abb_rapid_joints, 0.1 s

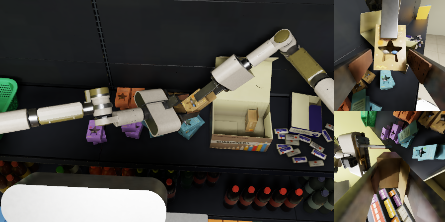R joints -11 67 -39 139 88 -21, 567 -160 242, -30 73 -61, 37 -49 -78, 30. L joints 20 75 -85 144 -20 148, 546 -123 226, 49 -79 -38, -87 -49 -10, 66. Camera -61 -82 1083, 56 3 -83, 5 -100 0
T_ROB_R: MoveAbsJ [-11.2,67.4,-38.9,138.9,88.3,-21.2], vmax, fine, tool0;
T_ROB_R: g_MoveTo 30.0;
T_ROB_L: MoveAbsJ [19.9,74.6,-84.7,144.2,-19.7,147.7], vmax, fine, tool0;
T_ROB_L: g_MoveTo 65.6;

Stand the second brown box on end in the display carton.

T_ROB_R: MoveAbsJ [-10.4,67.3,-37.9,138.9,89.6,-21.4], vmax, fine, tool0;
T_ROB_R: g_MoveTo 27.5;
T_ROB_L: MoveAbsJ [18.9,73.4,-86.8,143.8,-20.6,147.0], vmax, fine, tool0;
T_ROB_L: g_MoveTo 65.2;
